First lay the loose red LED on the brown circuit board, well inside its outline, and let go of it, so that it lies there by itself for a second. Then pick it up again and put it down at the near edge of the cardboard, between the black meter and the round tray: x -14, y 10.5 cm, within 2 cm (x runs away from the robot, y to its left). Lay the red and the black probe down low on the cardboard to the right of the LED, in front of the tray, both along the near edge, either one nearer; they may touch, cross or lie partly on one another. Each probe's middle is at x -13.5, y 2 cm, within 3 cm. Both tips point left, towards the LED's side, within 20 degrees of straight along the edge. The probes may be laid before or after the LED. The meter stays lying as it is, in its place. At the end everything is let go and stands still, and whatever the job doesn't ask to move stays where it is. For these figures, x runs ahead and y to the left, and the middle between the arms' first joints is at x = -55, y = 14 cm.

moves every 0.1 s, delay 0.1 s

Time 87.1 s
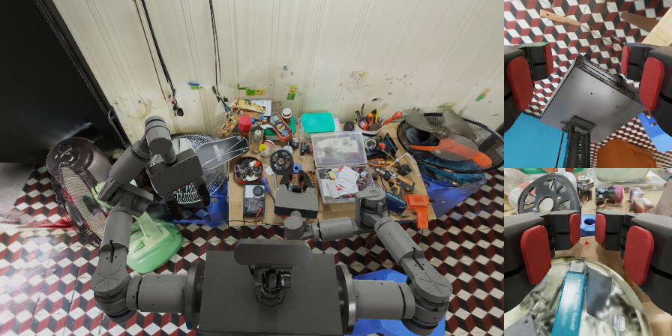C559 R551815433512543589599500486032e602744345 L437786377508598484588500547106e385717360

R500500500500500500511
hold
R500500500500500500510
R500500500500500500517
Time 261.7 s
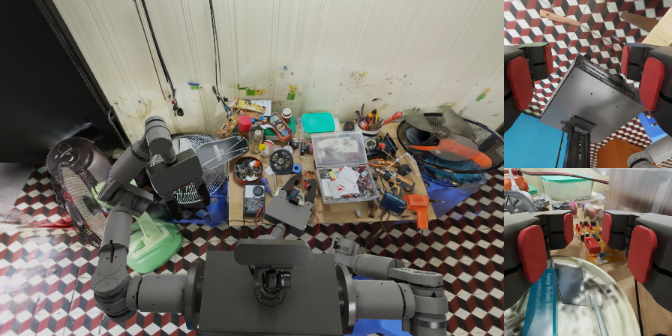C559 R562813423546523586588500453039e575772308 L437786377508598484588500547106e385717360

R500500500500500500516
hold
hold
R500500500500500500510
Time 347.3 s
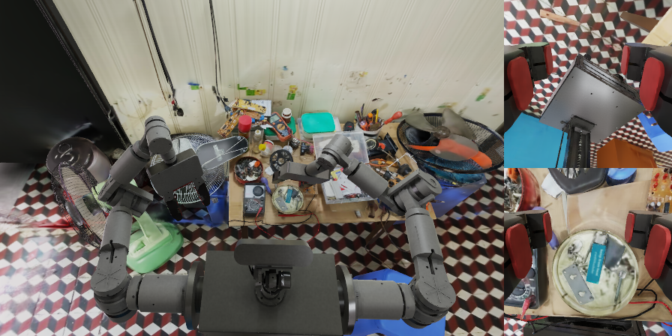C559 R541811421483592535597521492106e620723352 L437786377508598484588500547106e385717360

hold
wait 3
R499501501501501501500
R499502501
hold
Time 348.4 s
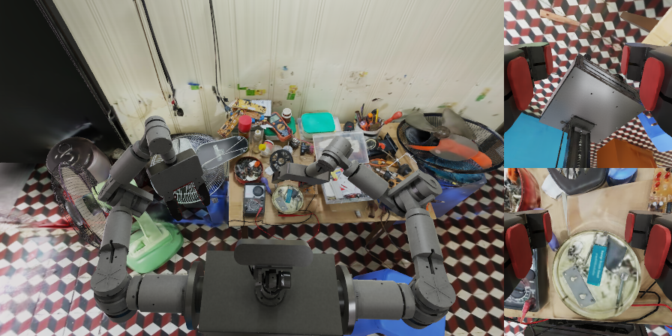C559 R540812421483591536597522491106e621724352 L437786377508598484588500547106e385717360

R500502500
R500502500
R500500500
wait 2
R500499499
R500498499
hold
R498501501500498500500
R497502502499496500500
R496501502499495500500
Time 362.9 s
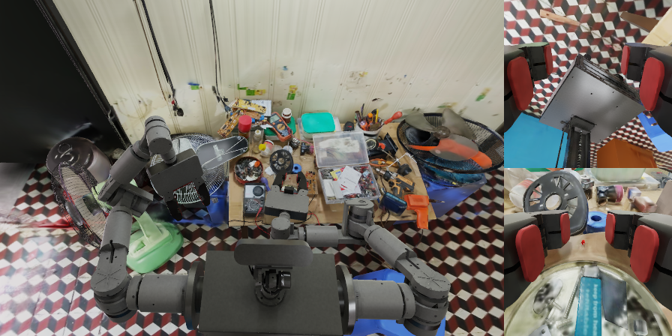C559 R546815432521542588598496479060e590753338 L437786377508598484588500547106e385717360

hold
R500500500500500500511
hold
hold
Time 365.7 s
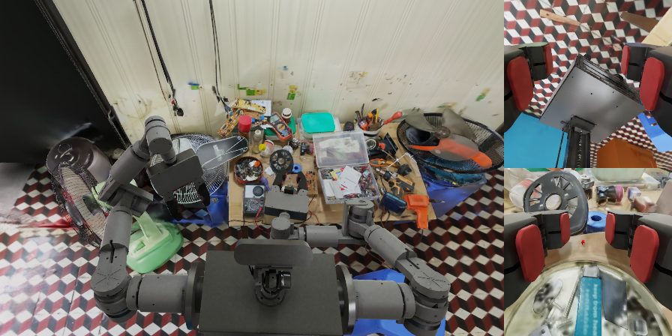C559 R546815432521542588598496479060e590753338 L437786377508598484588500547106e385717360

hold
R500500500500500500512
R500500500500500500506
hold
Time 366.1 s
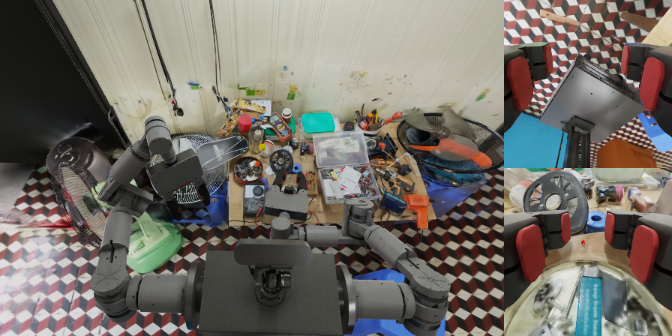C559 R546815432521542588598496479059e590753338 L437786377508598484588500547106e385717360

R500500500500500500514
R500500500500500500505
hold
R500500500500500500514
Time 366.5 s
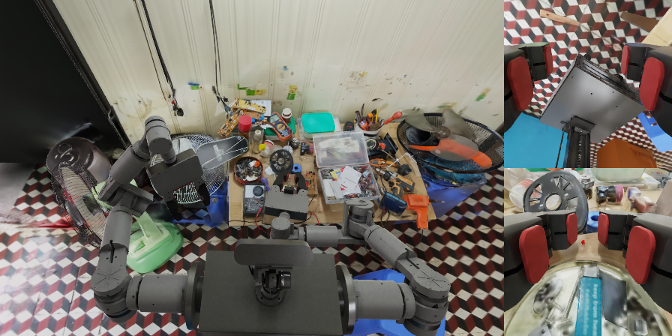C559 R546815432521542588598496479049e590753338 L437786377508598484588500547106e385717360

hold
hold
R500500500500500500513
R500500500500500500507
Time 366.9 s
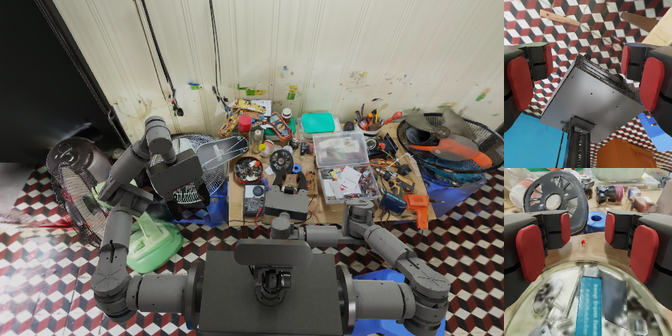C559 R546815432520542588598496479059e590753338 L437786377508598484588500547106e385717360

hold
R500500500500500500513
R500501500500500500506
R499502500
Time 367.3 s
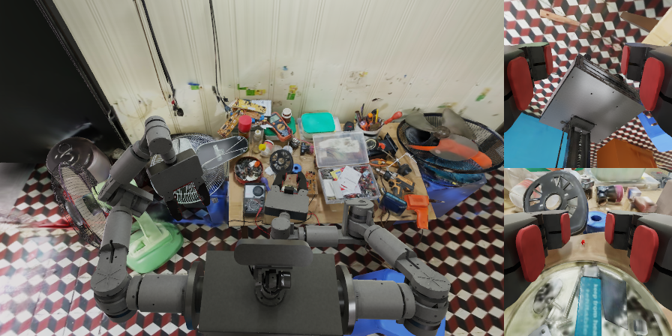C559 R546815432521542588598496479060e590753338 L437786377508598484588500547106e385717360

R499502500499501501514
R499502500499501501508
Re501508495
R500502500500500500510e502510494
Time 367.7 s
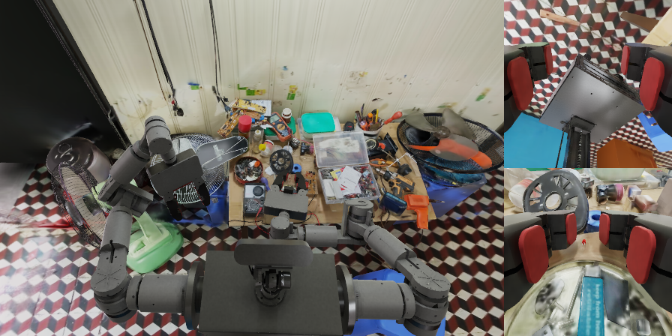C559 R545816432521543588598496478045e590754337 L437786377508598484588500547106e385717360

R501503500500500500510
hold
R500502500500500500509
R500502500500500500511
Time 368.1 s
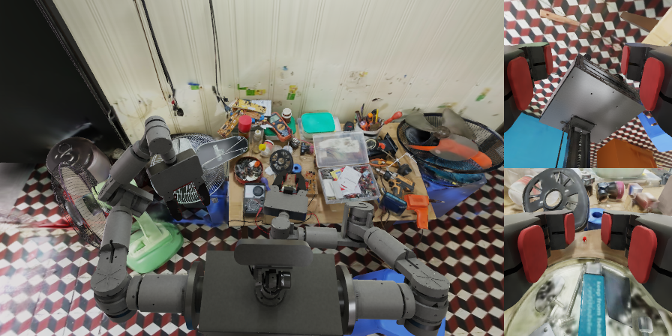C559 R545816431521543588598496479053e590756336 L437786377508598484588500547106e385717360

R500502500
R500502500500500500509e501508494
R500502500501500500512e501509493
hold
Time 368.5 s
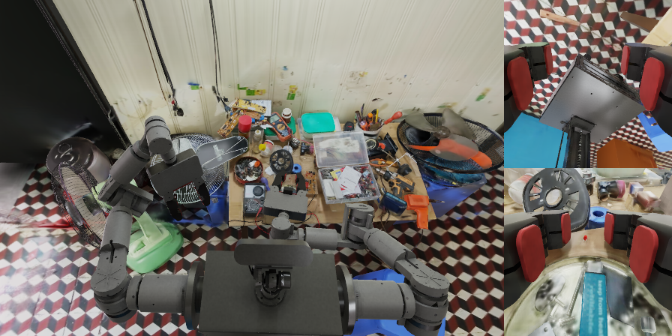C559 R545817432521543588598496479058e590757335 L437786377508598484588500547106e385717360

R500502500500500500508
R500503500500500500505
hold
R500502500500500500512
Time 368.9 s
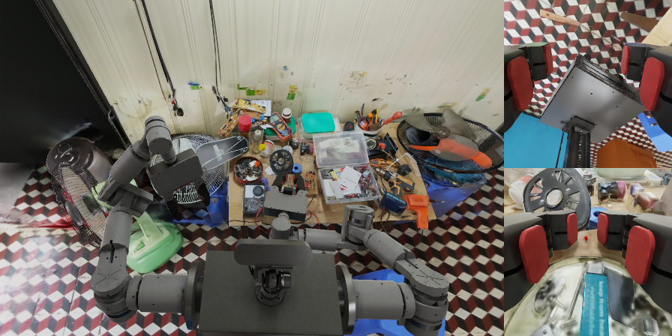C559 R545817432520542588598496479047e590758334 L437786377508598484588500547106e385717360

R500502500e501507494
Re501508493
R500502500500500500512
R500503500
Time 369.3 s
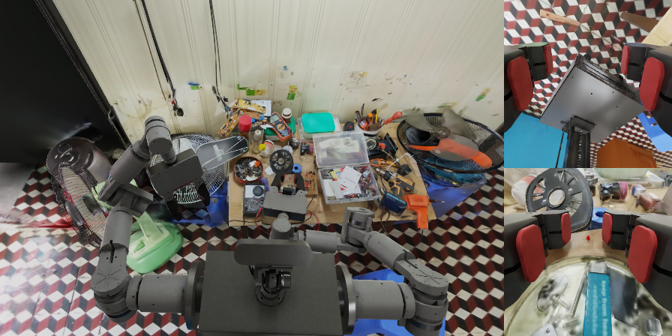C559 R544817432520542589598496480048e590760332 L437786377508598484588500547106e385717360

R501503500500500501509
R501503499
R500504499499501501505
R500504499
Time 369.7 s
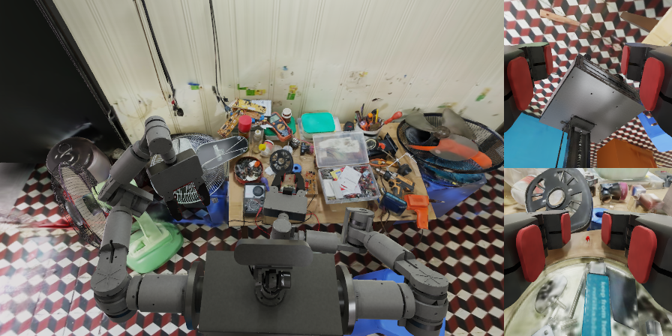C559 R544817432520542589598496480053e591761332 L437786377508598484588500547106e385717360

R500502499e500506495
R500500500500500500505
R500500500
R500500499
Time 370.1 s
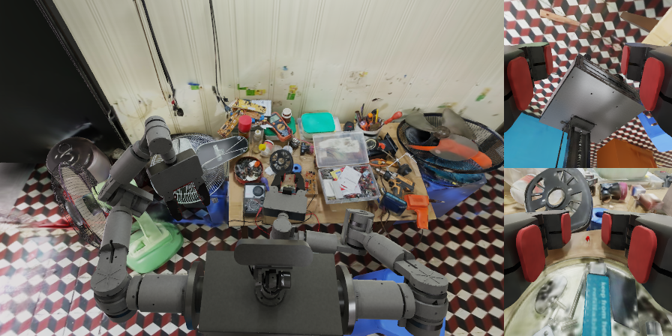C559 R544818433520542589598495480051e590762331 L437786377508598484588500547106e385717360

R500499499
R500500499500500501507
hold
hold
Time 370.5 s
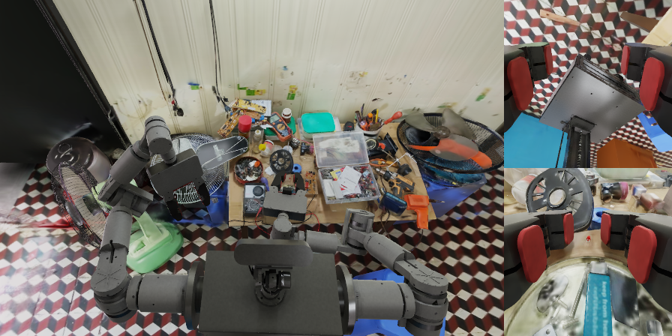C559 R544817432519542589598496480051e591762331 L437786377508598484588500547106e385717360

R500501500500500500506
hold
R501500500500501500506
hold
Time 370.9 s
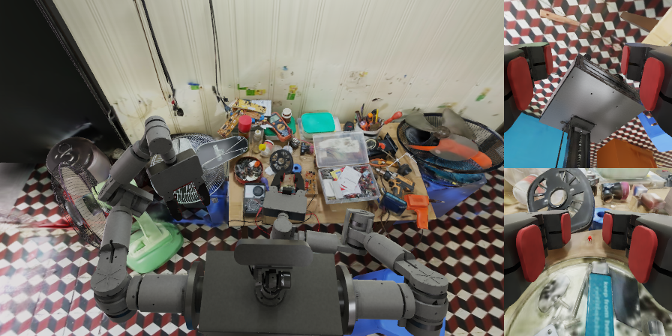C559 R544817432520542589598496480054e591762331 L437786377508598484588500547106e385717360

hold
R501501500500500500511
hold
R500500500500500500505
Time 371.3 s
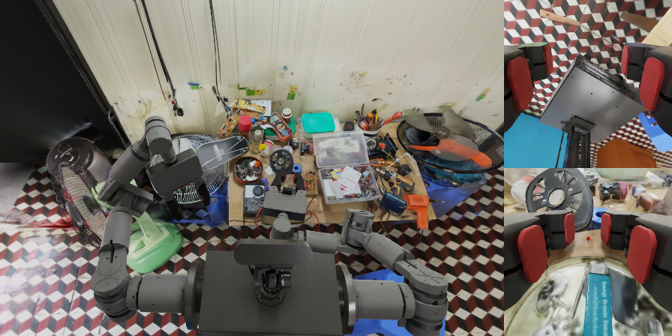C559 R544817432520542589598496480050e590762331 L437786377508598484588500547106e385717360

R500500500500500500506
hold
R500500500500500500506
hold
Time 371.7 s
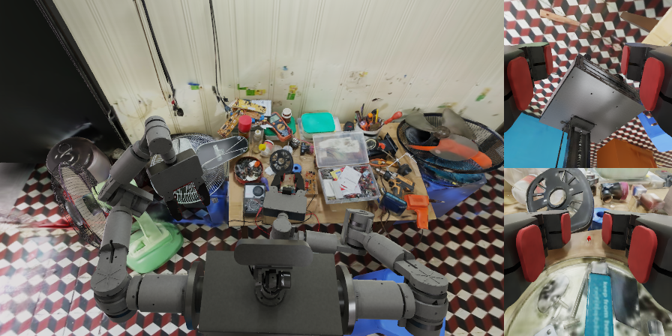C559 R544817432520542589598496480054e590762331 L437786377508598484588500547106e385717360

hold
R500501500500500500507
hold
hold
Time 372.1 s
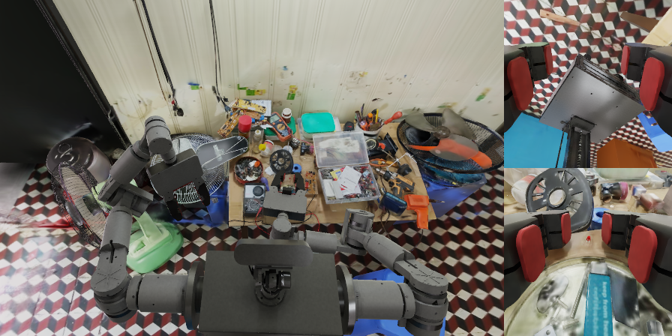C559 R544818432520542589598495480050e590762331 L437786377508598484588500547106e385717360

R500500500500500501507
hold
hold
R501500499500500500510
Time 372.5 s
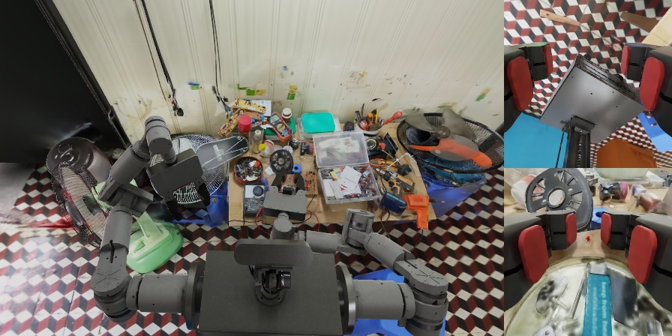C559 R544817432520542589598496480049e591762331 L437786377508598484588500547106e385717360

R500500500
hold
R500500500500500500506
hold
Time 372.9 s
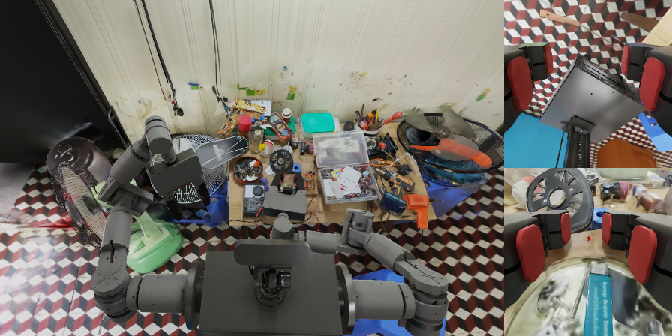C559 R544817432520542589598496480050e591762331 L437786377508598484588500547106e385717360

R500500500500500500506
hold
hold
R501501500500500500507
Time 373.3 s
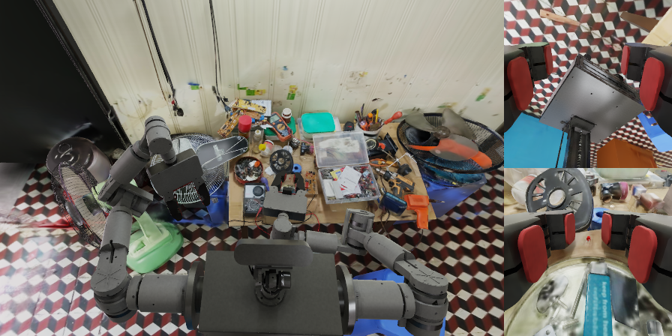C559 R544817432520542589598496480047e591762331 L437786377508598484588500547106e385717360

hold
hold
R500500500500501500507
hold
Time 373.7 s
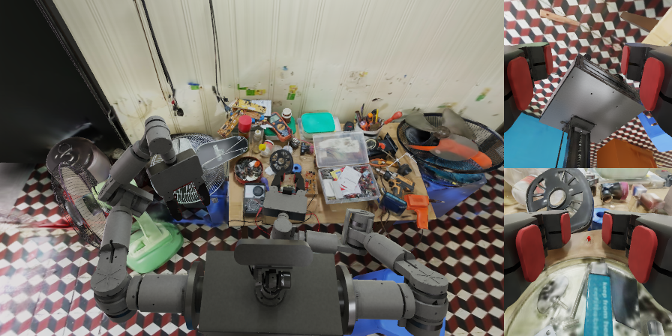C559 R544817433519542589598496480055e591762331 L437786377508598484588500547106e385717360

hold
R500500500499500500510
hold
R500500500500500500505
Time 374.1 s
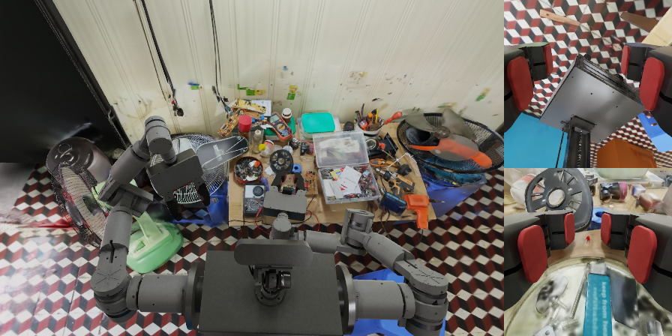C559 R544818432520542588598495480047e590762331 L437786377508598484588500547106e385717360

R501500499500500500507
R499500500
R501500500500500500509
hold
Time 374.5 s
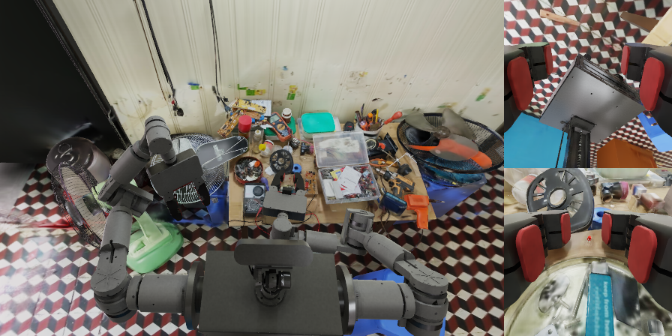C559 R544817432520542588598496480053e590762331 L437786377508598484588500547106e385717360

hold
R500500501500500500508
hold
hold
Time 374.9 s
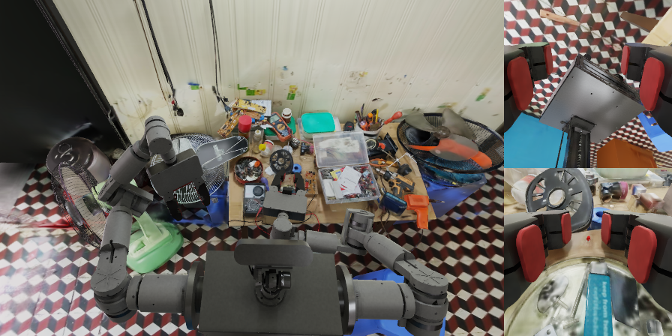C559 R544817432520542588598496480050e590762331 L437786377508598484588500547106e385717360

R500500500500500500506
hold
hold
R500500500500500500506
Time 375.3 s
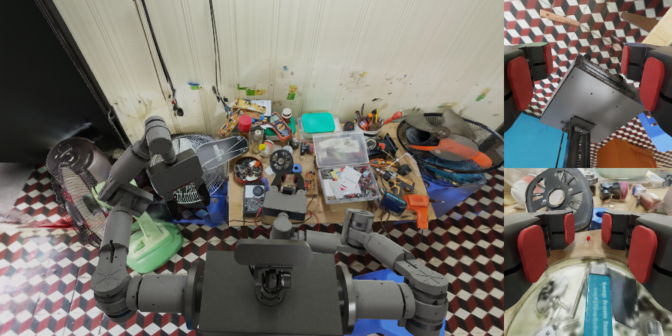C559 R544817433520542588598496480051e590762331 L437786377508598484588500547106e385717360

hold
hold
R500500500500500500507
R500501500500500500460
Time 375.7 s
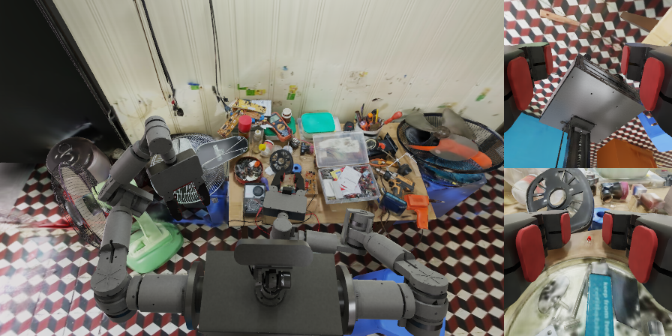C559 R544817433520542588598496480053e590762331 L437786377508598484588500547106e385717360

R500501500500500500460
R500500500500500500496
R500500500500500500489
hold
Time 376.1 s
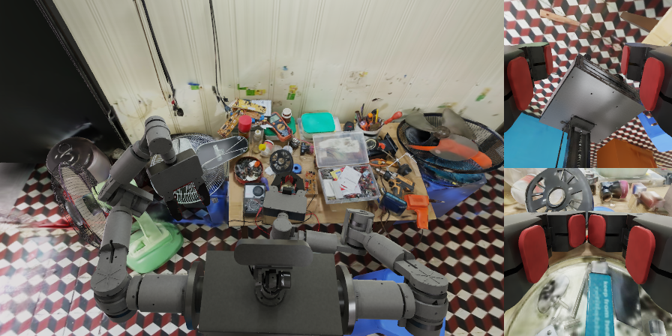C559 R544818432520542588598497480002e590762331 L437786377508598484588500547106e385717360

hold
hold
hold
R500490500
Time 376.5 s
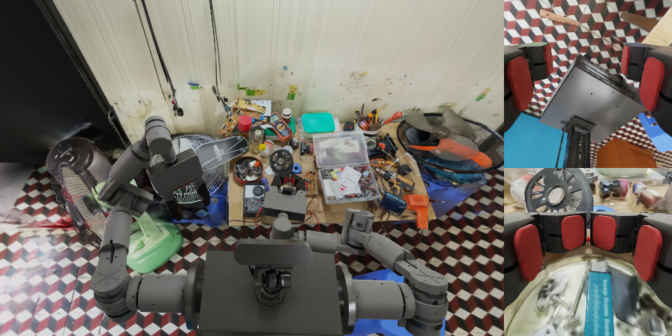C559 R544818432520543588598497479002e590762331 L437786377508598484588500547106e385717360

R500481499
R498479497499498499499
R497480495498497499499
R495486492495495499499
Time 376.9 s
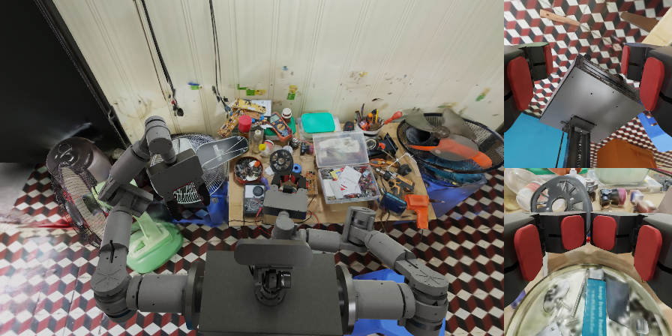C559 R544812431519543588598495481002e592760333 L437786377508598484588500547106e385717360

R493492491493492499499
R493495491493491498499e518497508
R497496494496494498499e511499504
R496496493496494499499
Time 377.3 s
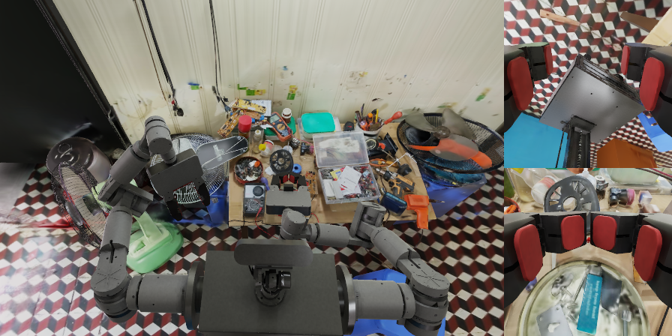C559 R541808428510551586599493492002e598757337 L437786377508598484588500547106e385717360

R493495491494493499499
R494496490493492498499
R495496493495494499499
R494497493495494499499
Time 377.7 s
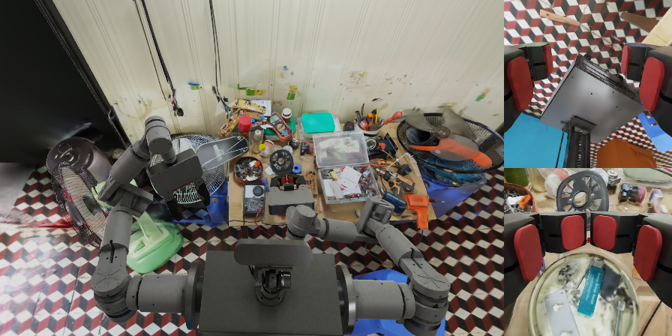C559 R538807424504557582600491502002e602755339 L437786377508598484588500547106e385717360

R492496490494492498499
R493495490493492498499
R495496493495494499499
R495497492495493499499
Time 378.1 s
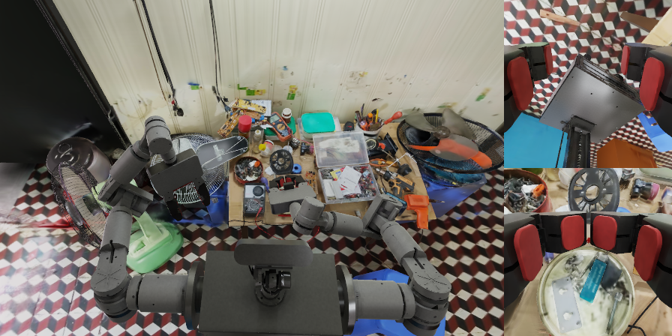C559 R535805421496565576599490514002e606751342 L437786377508598484588500547106e385717360

R493497490494492498499
R492497488493492498499
R495497492495494499499
R495500491497493497499
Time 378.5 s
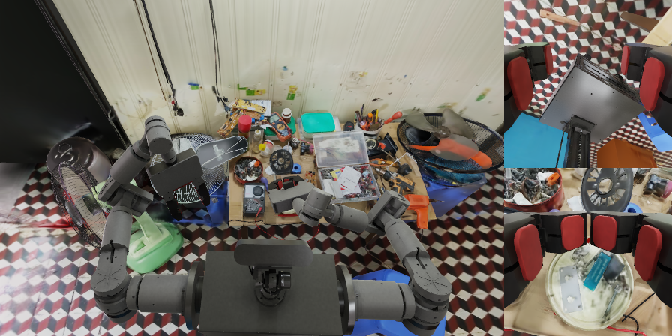C559 R532804416489571569596490525002e608747345 L437786377508598484588500547106e385717360

R494499489497491494499
R495500489497491494499
R494500489498490493499
R495501488499489492499
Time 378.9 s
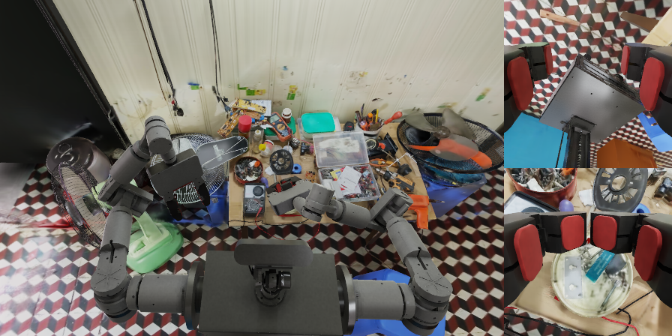C559 R530804412487575565591484538002e608744346 L437786377508598484588500547106e385717360

R496501489499491493499
R496503489498492492499
R495503488498490492499
R496502489499491493499
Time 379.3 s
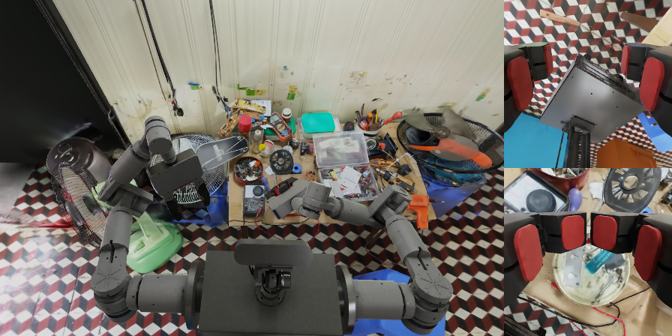C559 R528804408487578561583475550002e606740348 L437786377508598484588500547106e385717360

R496502488499491492499
R495503487498490491499
R495503489498491493499
R496503489499491493499
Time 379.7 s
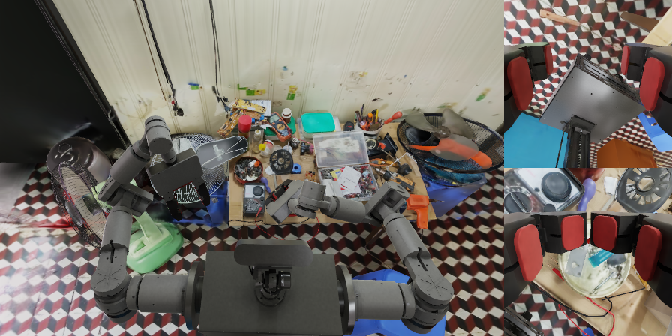C559 R526806403488582557572468562002e603737349 L437786377508598484588500547106e385717360

R496502488499490492499
R496502488498490492499
R496502489498491493499
R496503487499490492499
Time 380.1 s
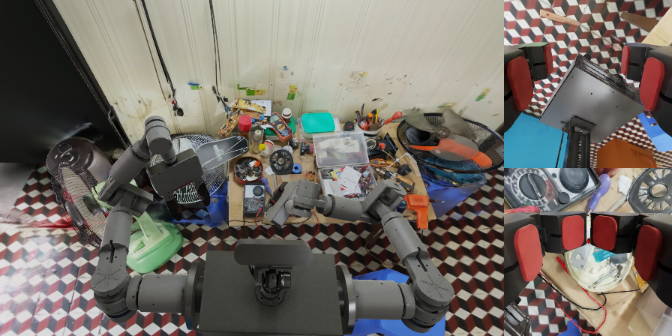C559 R524807398489584553560463571002e600734349 L437786377508598484588500547106e385717360

R496503488499491492499
R495503489498491492499
R495503488498490492499
R496502488499490493499
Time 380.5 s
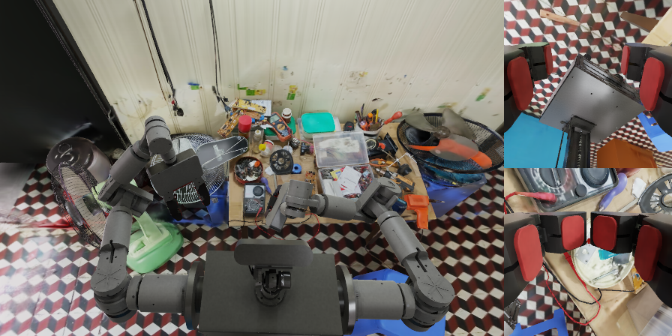C559 R522808393493587549543458580002e595731350 L437786377508598484588500547106e385717360

R496502489499491493499
R496503488498490492499
R495503488498491493499
R496503489499491493499
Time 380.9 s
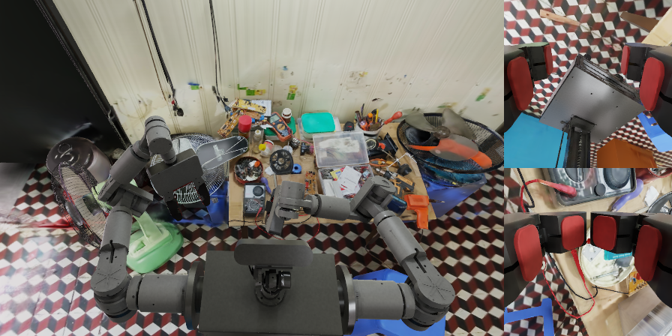C559 R520810388496589546526457586002e590728349 L437786377508598484588500547106e385717360

R496503490499491493499e488489498
R497503491499492493499e488489498
R498502494499494495499
R498504496499496497499
